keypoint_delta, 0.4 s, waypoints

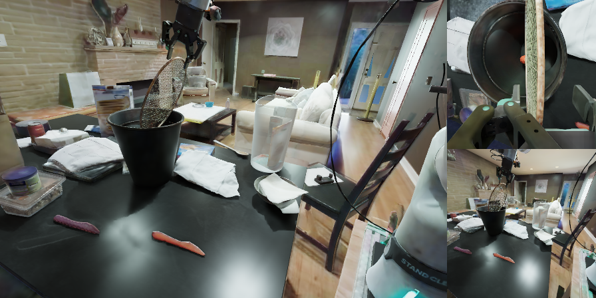R -147 41 757, -33 91 25, 90 38 -22, 60. Camera 522, 2 41 91, 100 -6 0

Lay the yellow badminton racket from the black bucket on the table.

R498499502501499500492498502
